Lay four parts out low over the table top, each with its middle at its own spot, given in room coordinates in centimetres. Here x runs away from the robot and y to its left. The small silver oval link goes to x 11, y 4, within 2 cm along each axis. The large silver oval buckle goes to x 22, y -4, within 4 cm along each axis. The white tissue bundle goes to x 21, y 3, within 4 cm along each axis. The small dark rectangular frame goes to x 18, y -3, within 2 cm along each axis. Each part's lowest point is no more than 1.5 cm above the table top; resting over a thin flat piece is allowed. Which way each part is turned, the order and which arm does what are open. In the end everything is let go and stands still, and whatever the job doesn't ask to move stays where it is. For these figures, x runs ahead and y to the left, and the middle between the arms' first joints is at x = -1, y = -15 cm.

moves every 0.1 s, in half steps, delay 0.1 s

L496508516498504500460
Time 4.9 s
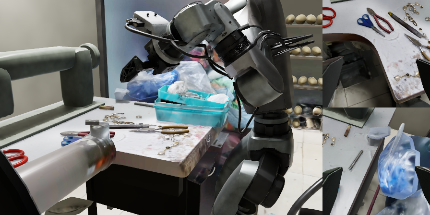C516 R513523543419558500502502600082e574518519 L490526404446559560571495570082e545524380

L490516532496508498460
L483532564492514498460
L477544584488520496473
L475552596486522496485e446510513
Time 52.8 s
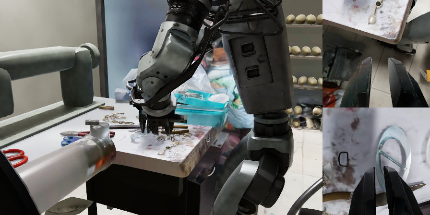C516 R490573446493594467404503528008e529512481 L503555397509581558599499485017e518482380

R500516504
R502512504
R504512506506498500493
R506510506506500500493
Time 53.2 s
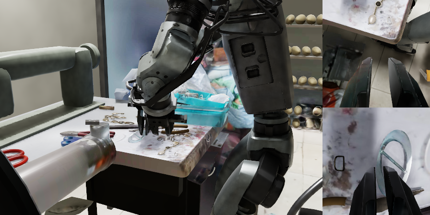C516 R489574445492594466403502526008e529512480 L503555397509581558599499485017e518482380

R506510506506500500493
R506506504
R504506504
R504504504
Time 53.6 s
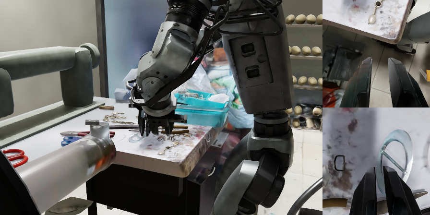C516 R490575445492594467404501526007e530513480 L503555397509581558599499485017e518482380

R500502506
hold
hold
hold
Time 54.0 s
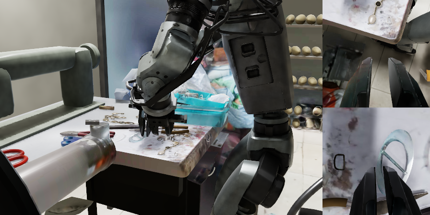C516 R490575445492594468403500526007e530513480 L503555397510581558599499485017e518482380

hold
hold
hold
hold
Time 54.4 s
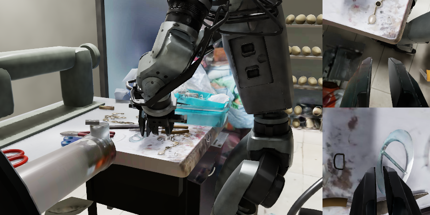C516 R490575445492594468403500526007e530513480 L503555397510581558599499485017e518482380

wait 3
R500500500500500500514
R500500500500500500511
R498500500500500500508
R496500502
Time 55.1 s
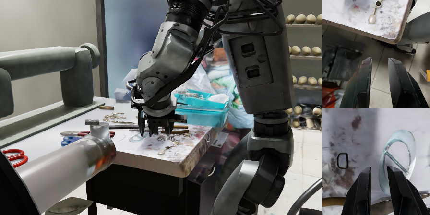C516 R491575445494594468403502525017e530513480 L503555397510581558599499485017e518482380

R496500502
hold
R496488502
R496474502
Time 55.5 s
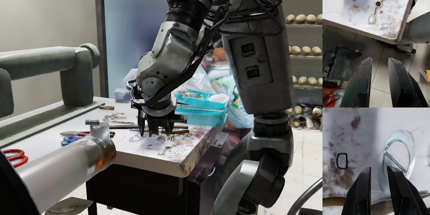C516 R490575446493595468403502526017e530513480 L503555397510581558599499485017e518482380

R510448502498500498518
R520428496494498496518
R550426507492500490509
R574434515490502484500
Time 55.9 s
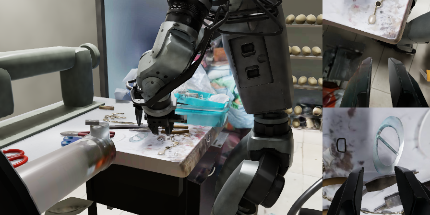C516 R491568450492595471404501529034e529511487 L503555397510581558599499485017e518482380

R592438523488504480500
R596440523488504480500
R596440527488506480500
R596438527488504480500
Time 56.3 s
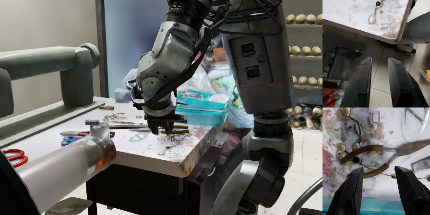C516 R506560458501595469407512534034e532510500 L503555397510581558599499485017e518482380

R584446527490504484500
R572456521492502488500
R570464515490500486500
R570468509488500488500
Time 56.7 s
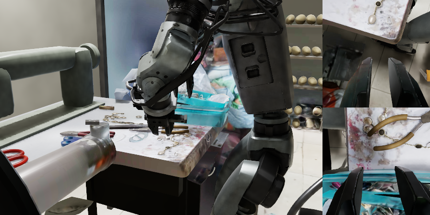C516 R519553466507594468410520539034e537506510 L503555397510581558599499485017e518482380

R572476517492498498500
R580482523496496504500
R582490523498494510500
R578494523498494512500
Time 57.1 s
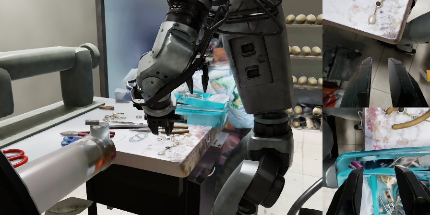C516 R531551472507594468411520540034e544503518 L503555397510581558599499485017e518482380

R560498513496496510500e556476537
R540500506498496510500e544472527
R524502498496496506500
R516502494496498504500
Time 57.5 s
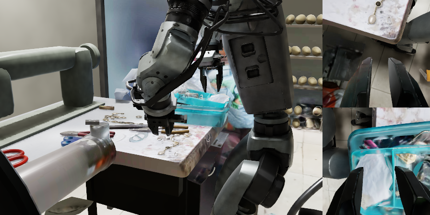C516 R541551477502595470409514539034e554500524 L503555397510581558599499485017e518482380

R506500496
R502498494e504488504
R502498494e502488504
R500498494
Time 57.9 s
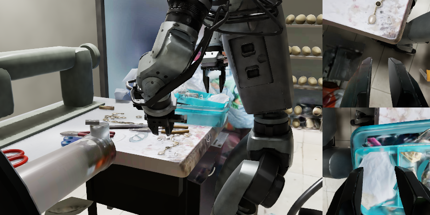C516 R542552477500595470409512539034e555500525 L503555397510581558599499485017e518482380

R502498492
R500496494
R500496494
R500498496
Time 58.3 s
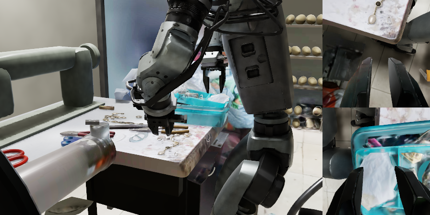C516 R542552477500595469409513539034e555499525 L503555397510581558599499485017e518482380

hold
hold
hold
hold
hold
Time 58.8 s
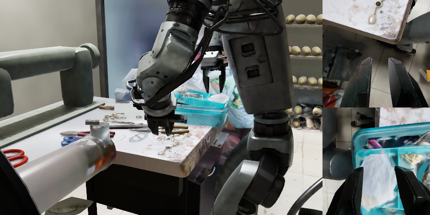C516 R542552476500595468409513539034e555499525 L503555397510581558599499485017e518482380

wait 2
R504508496
R508518494500504500500
R510526494500504502500
R508526496
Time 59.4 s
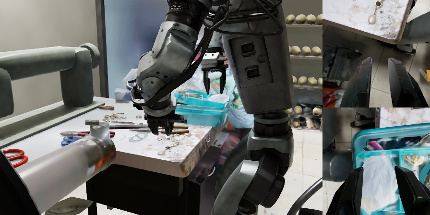C516 R543553476500595468409513540034e555500525 L503555397510581558599499485017e518482380

R500516500e498492502
R496514500504498506500e494488502
R500516500504498506500
R506518498
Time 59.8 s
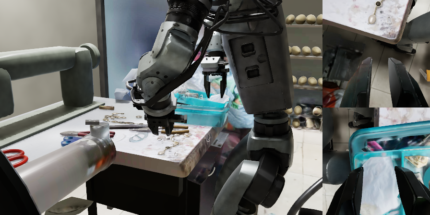C516 R543556475498595469409511540034e556500525 L503555397510581558599499485017e518482380

R502518502502500506500
R500518500502500506500
R500518500502498506500
R500512500e496498500
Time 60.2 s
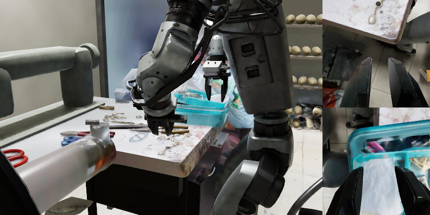C516 R543559475495595470409508541034e556502525 L503555397510581558599499485017e518482380

R500506502e496492500
R502504502
R502504500
hold
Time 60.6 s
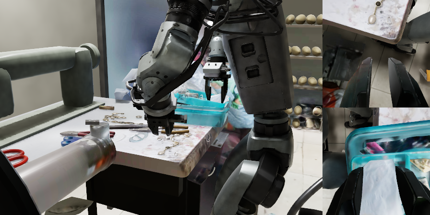C516 R543560475494595470409507540034e556502524 L503555397510581558599499485017e518482380

hold
hold
hold
R502504502
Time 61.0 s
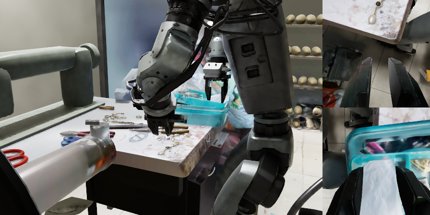C516 R543560475494595470409507540034e556502524 L503555397510581558599499485017e518482380

R502502500500500500495
R500502500500500500495
R500500500500500500492
R502500500500500500492
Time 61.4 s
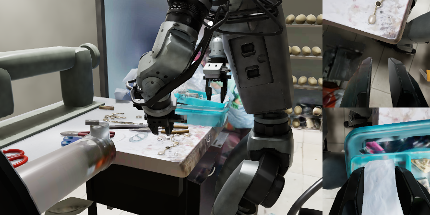C516 R543560475494595470409507540030e556502524 L503555397510581558599499485017e518482380

R500500500500500500492
R500500500500500500495
R500500500500500500495
R500500500500500500506
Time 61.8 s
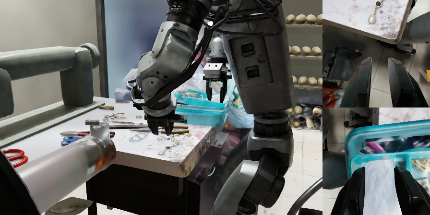C516 R543560475494595470409507540029e556502524 L503555397510581558599499485017e518482380

hold
hold
hold
R500490500500500498500
R502482498498500496500
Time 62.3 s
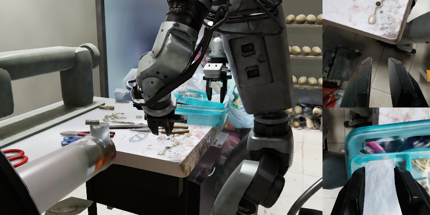C516 R543560475494595470409506540029e556502524 L503555397510581558599499485017e518482380

R502472496
R504470494498500496500
R504464492500500500500
R504462492500502502500
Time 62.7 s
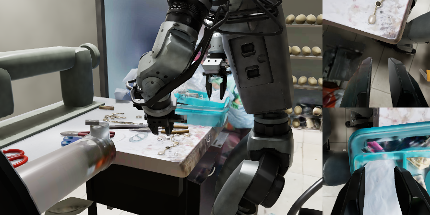C516 R543556475495595471409507540029e555499525 L503555397510581558599499485017e518482380

R508474492
R506486494
R502494496
R500496498
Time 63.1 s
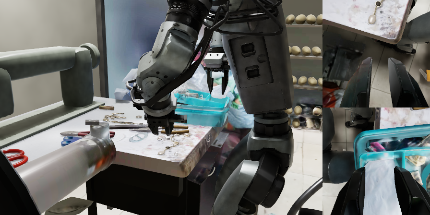C516 R544553475494595471409506540029e553496525 L503555397510581558599499485017e518482380

R500496498
R498498496
R500498496
hold
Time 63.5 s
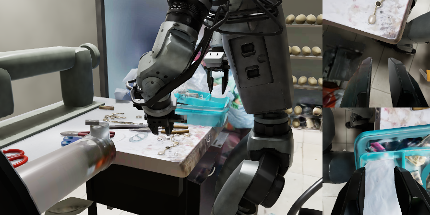C516 R544552475494595471409507540029e553496525 L503555397510581558599499485017e518482380

hold
hold
hold
R496492498
R492482492
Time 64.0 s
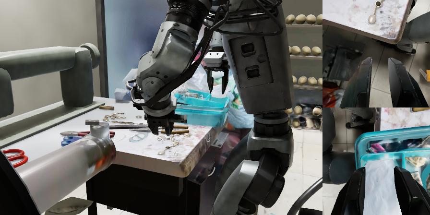C516 R544552474494595470409506540029e552496524 L503555397510581558599499485017e518482380

R470474472494500502500
R455472453488500504500
R433480437484502506500e444488469
R417488431482504508500e442496463
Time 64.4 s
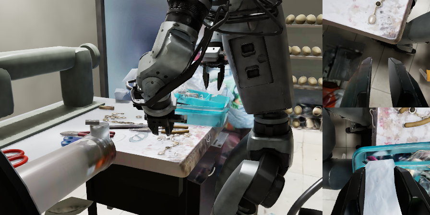C516 R540548470493594468408506539029e548493522 L503555397510581558599499485017e518482380

R411504427478508510500
R403516429476514516500
R401524431478518518500
R399528431480518518500
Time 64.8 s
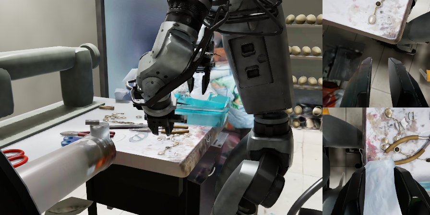C516 R524549455487588455410508542029e538497514 L503555397510581558599499485017e518482380

R399528431486518516500
R399528431488518516500
R401526431494518512500
R401524431498518510500
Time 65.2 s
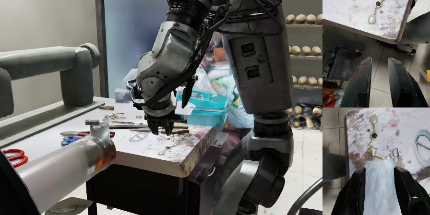C516 R509555441477583449413506549028e532504503 L503555397510581558599499485017e518482380

R405520429504514506500
R405518433508514506500
R415518441510512504500e485492386
R425520451510512502500e501490386
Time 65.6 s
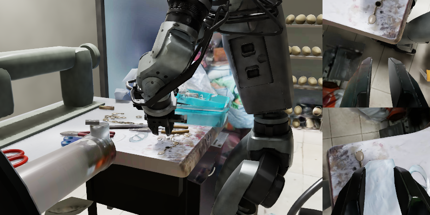C516 R495559427472583452416504554028e526505486 L503555397510581558599499485017e518482380

R442530473508510502500
R454540491508508504500
R472538502506504504500
R480530508504502504500
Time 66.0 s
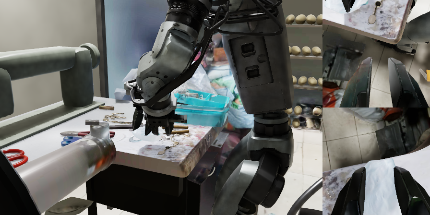C516 R488564420471585456419503558028e528505470 L503555397510581558599499485017e518482380

R488520508
R494514506
R498506502
hold
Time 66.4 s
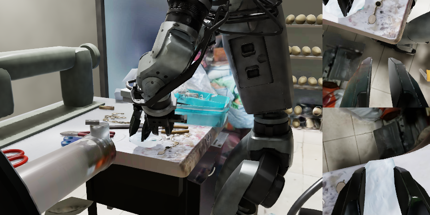C516 R486568421470585456420502560028e529506466 L503555397510581558599499485017e518482380

hold
hold
hold
hold
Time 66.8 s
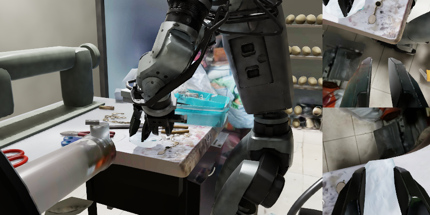C516 R486568421470585456419502559028e529506466 L503555397510581558599499485017e518482380

hold
hold
hold
R500502500502500500524
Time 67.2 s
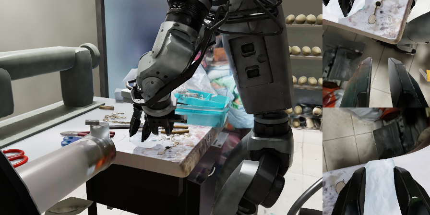C516 R486568421469585456419501558028e529506466 L503555397510581558599499485017e518482380

R500500500500500500524
R498500502500502500514
hold
hold
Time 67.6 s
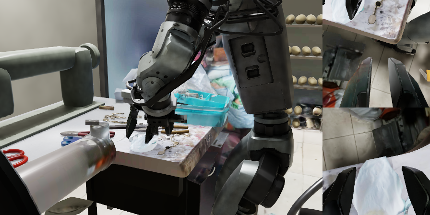C516 R486568421469585457419500558051e530506466 L503555397510581558599499485017e518482380

hold
hold
R500488498
R500478498
R504456496
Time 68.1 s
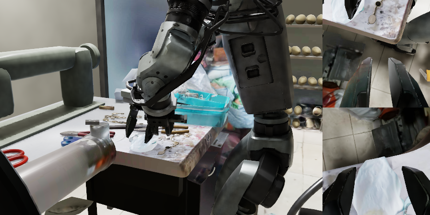C516 R486567421469585458419500559051e529506467 L503555397510581558599499485017e518482380

R506440498
R522432516
R538430530
R547436545
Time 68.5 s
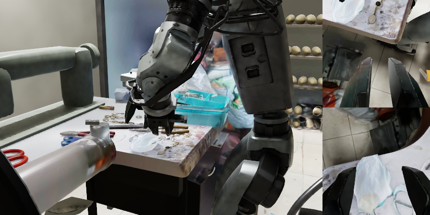C516 R486558425467585459420498560051e526502474 L503555397510581558599499485017e518482380

R556440539496492498500
R548448535496494498500
R542454526496494500500e509510544
R530466516496496500500e508510530
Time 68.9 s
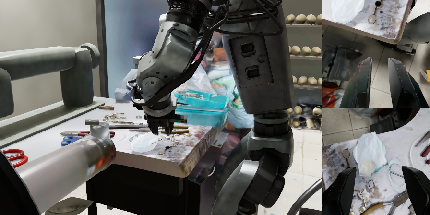C516 R493550434469586459420499559051e525502488 L503555397510581558599499485017e518482380

R518472512
R508480504
R504486498
R502490496
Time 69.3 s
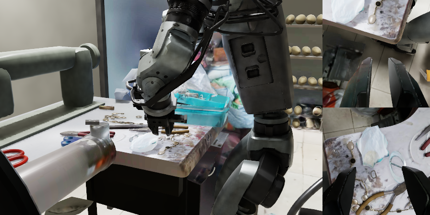C516 R496547437469586459419499558051e526503492 L503555397510581558599499485017e518482380

R500492496
R500492496
R500492496
R500494496
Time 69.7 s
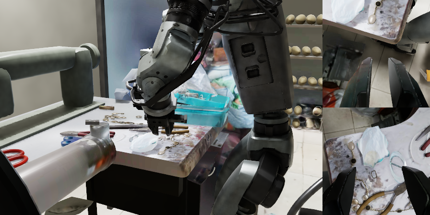C516 R496547437469585458419499558051e526503492 L503555397510581558599499485017e518482380

R500496498
hold
hold
hold
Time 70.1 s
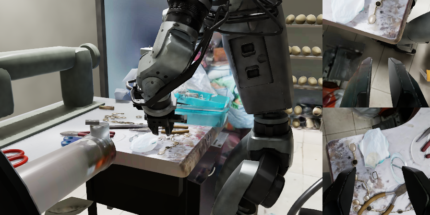C516 R496546436469585457419500558051e526503492 L503555397510581558599499485017e518482380

hold
hold
hold
hold
